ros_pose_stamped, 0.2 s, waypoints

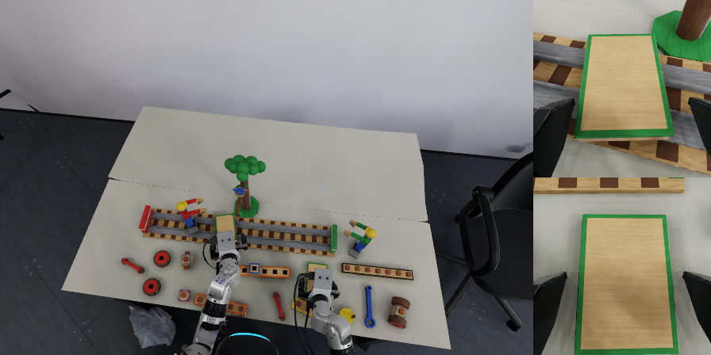R 291 -172 21, 71 -2 -70, -4 -100 -1, 82. L 403 120 33, 84 19 -50, 23 -97 1, 82. Camera 49 -21 1073, 49 3 -87, 9 -100 1
right_pose: {position: {x: 0.2908, y: -0.1722, z: 0.0207}, orientation: {x: 0.922, y: -0.019, z: 0.387, w: 0.005}}
right_gripper: {position: 0.0818}
left_pose: {position: {x: 0.4030, y: 0.1195, z: 0.0332}, orientation: {x: -0.860, y: -0.101, z: -0.497, w: 0.055}}
left_gripper: {position: 0.0818}

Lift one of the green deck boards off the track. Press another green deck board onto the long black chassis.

right_pose: {position: {x: 0.2958, y: -0.1723, z: 0.0159}, orientation: {x: 0.921, y: -0.018, z: 0.389, w: 0.006}}
left_pose: {position: {x: 0.4089, y: 0.1245, z: 0.0299}, orientation: {x: -0.859, y: -0.106, z: -0.497, w: 0.058}}
